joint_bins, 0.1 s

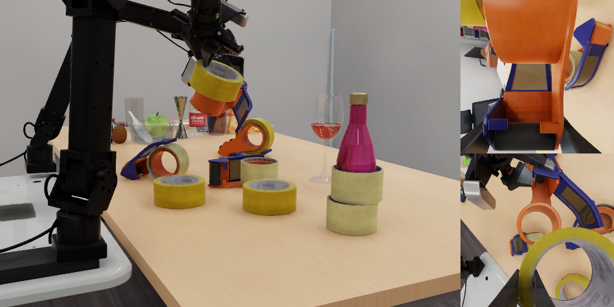R joints 35 93 101 -60 -22 14, 307 -18 279, 22 64 -74, 52 -72 -46, 12. L joints -10 112 100 -52 55 141, 426 92 203, 10 -85 -51, -24 48 -84, 60. Camera -103 -1048 288, 41 89 -18, 91 -42 0

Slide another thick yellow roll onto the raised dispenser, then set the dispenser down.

129 129 129 128 126 128 0 128 128 128 128 128 128 54
